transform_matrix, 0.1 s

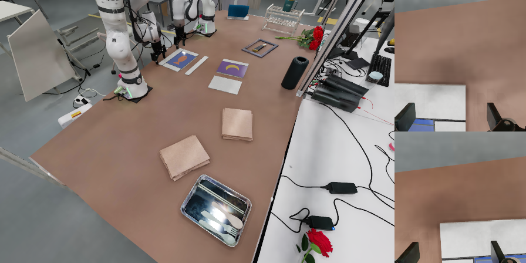R -73 -159 25, 1 9 -100, 5 99 9, 88. L -57 107 23, 1 -7 -100, 5 100 -7, 88. Camera 819 -1102 767, -30 51 -80, 87 50 -1
right matrix: -0.999 0.052 0.008 -0.073 0.053 0.994 0.093 -0.159 -0.003 0.093 -0.996 0.025; gripper: 0.088
left matrix: -0.998 0.054 0.013 -0.057 0.053 0.996 -0.073 0.107 -0.017 -0.073 -0.997 0.023; gripper: 0.088

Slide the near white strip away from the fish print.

right matrix: -0.998 0.055 0.001 -0.077 0.055 0.995 0.086 -0.158 0.004 0.086 -0.996 0.015
left matrix: -0.999 0.051 -0.008 -0.060 0.051 0.995 -0.085 0.102 0.004 -0.086 -0.996 0.014
